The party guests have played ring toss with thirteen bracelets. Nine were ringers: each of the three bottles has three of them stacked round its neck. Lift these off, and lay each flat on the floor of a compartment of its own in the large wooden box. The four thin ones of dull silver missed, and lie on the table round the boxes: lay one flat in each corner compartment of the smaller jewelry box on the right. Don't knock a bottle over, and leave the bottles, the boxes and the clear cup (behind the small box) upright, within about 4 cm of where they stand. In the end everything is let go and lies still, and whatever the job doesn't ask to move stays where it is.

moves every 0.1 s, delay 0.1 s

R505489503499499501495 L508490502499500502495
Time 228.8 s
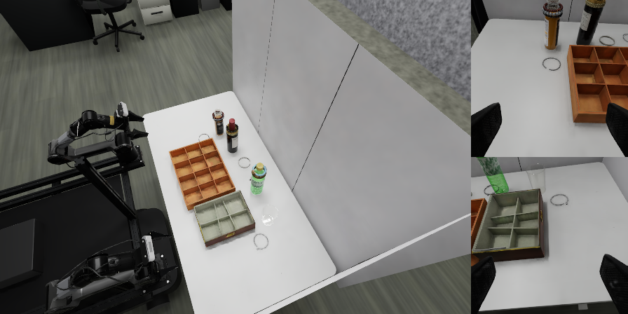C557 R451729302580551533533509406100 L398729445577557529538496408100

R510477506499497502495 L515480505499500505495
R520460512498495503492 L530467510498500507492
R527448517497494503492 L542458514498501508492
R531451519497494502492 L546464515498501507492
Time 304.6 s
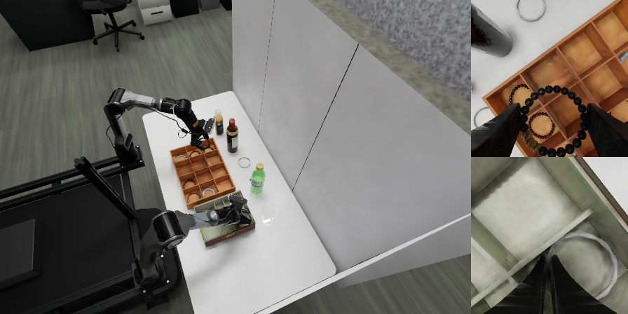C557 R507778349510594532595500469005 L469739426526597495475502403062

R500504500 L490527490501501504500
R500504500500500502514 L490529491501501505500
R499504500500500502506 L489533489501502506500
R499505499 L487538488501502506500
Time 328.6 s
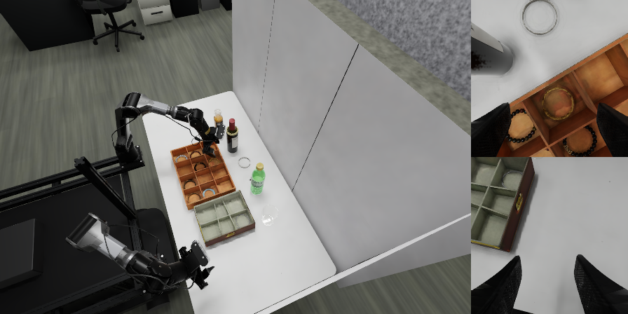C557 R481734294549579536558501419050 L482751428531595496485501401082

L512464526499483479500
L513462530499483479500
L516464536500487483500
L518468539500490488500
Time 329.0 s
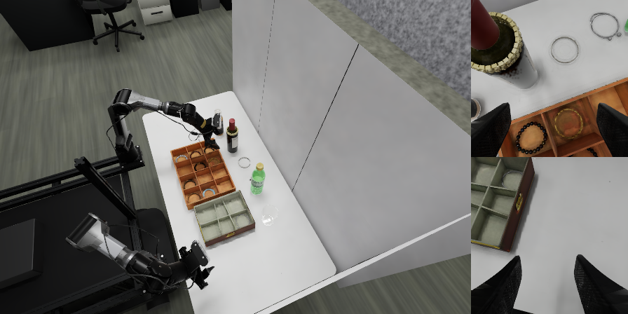C557 R481734294549579536558501419050 L486742435550586502503501400082

L520472540500492490500
L515479528501495493500
L518494518501498496500
L521504513
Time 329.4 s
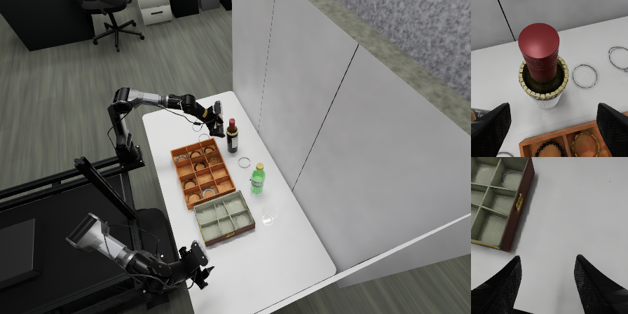C557 R481734294549579536558501419050 L491735446558581507512500401082

L523507511
L521506511
L517503510
L514501509
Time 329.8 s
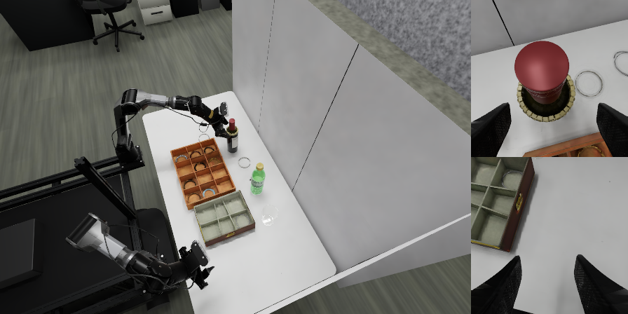C557 R481734294549579536558501419050 L498739447557582506511500401082

L512500508
L511500507
L510499506
L510499506
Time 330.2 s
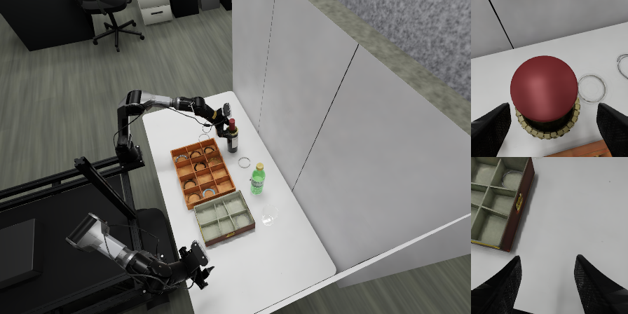C557 R481734294549579536558501419050 L501741448557582506511500401082

L510499507
L508498506
L505497506
L504495506
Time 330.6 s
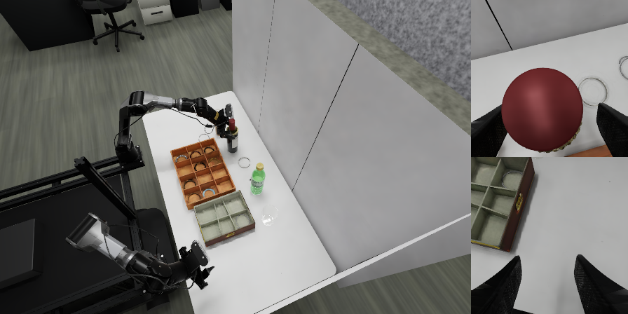C557 R481734294549579536558501419050 L503742448557582506511500401082

L503494506
L503494506
L503494506
L503494506
L503494506
L503495506
L503495506
L502496505
L502497504
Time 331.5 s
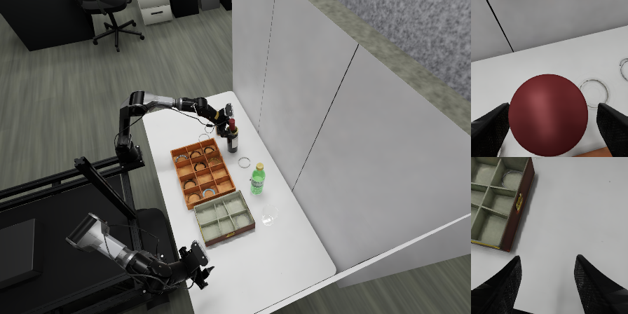C557 R481734294549579536558501419050 L503742449558581507511500401082

L502497503
L502497503
L502496503
L502497503
L501497503
L501497503
L501497503
L501497503
L501497503
L501497503
L501497503
L501497503
L501498502
L501498501
hold
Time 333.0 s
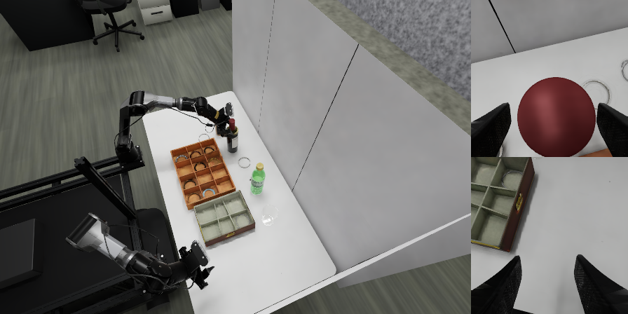C557 R481734294549579536558501419050 L503741449558581507512500401082

hold
L501498500500500500495
L500499500500500500495
L500500500500500500492
L499502500500500500492
L499501500500500500492
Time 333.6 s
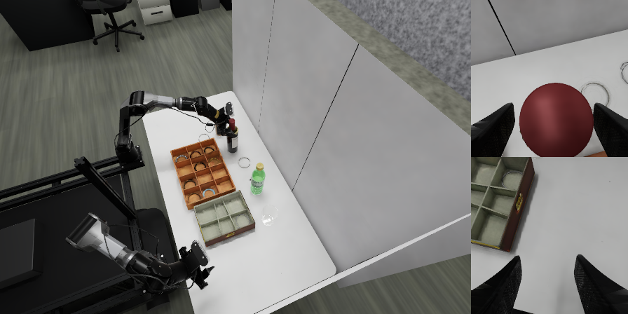C557 R481734294549579536558501419050 L504741449559580507512500401073

L499502500500500501492
L498502500500500501492
L498502500500500501492
L498502500500500501492
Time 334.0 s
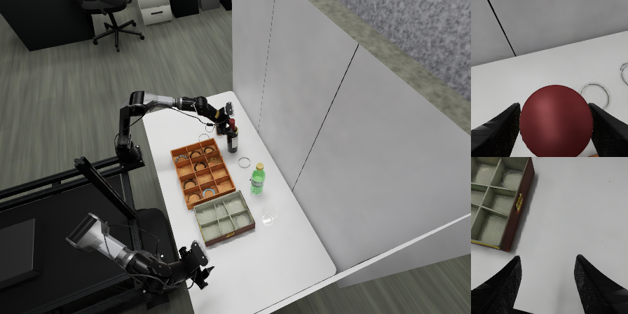C557 R481734294549579536558501419050 L504740450560580507512500401061

L498502499500500501492
L498502499500500501495
L498502499500500501495
L498492500500500501506
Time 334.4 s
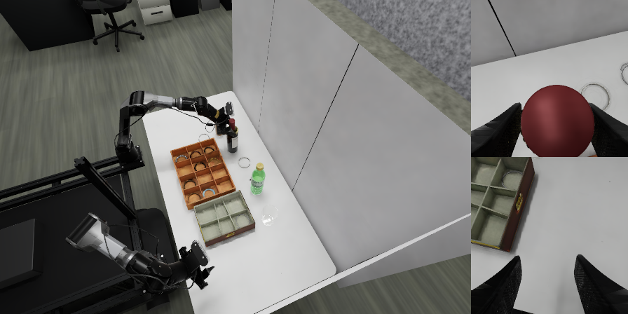C557 R481734294549579536558501419050 L504740450560580507512500401060

L498482500
L498467500
L498456499
L497451499
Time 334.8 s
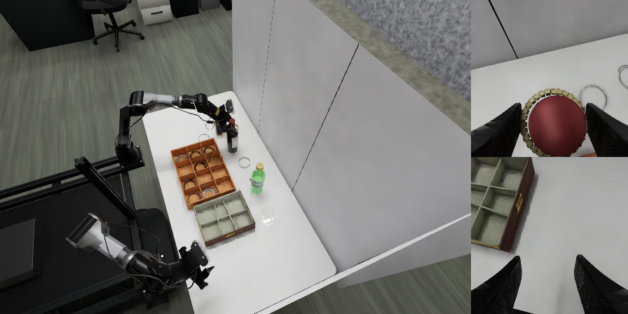C557 R481734294549579536558501419050 L505735450559581507512501401060

L496449498
L495458498
L495468498
L496484498
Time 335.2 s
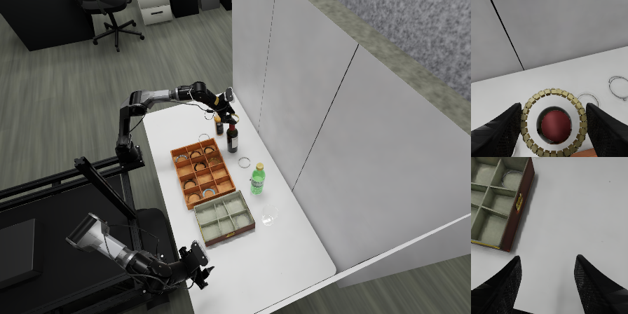C557 R481734294549579536558501419050 L505719450560580508512501401060

L497495498
L498502498
L499504498
L499503498
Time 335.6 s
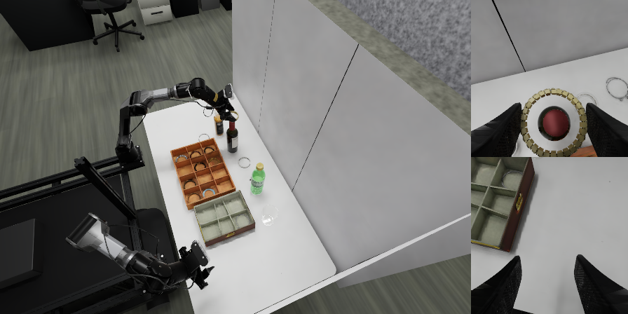C557 R481734294549579536558501419050 L504716450560580508512501401060

L499502498
L499501498
L499501498
L499501498
L499501498
L499502498
L499501498
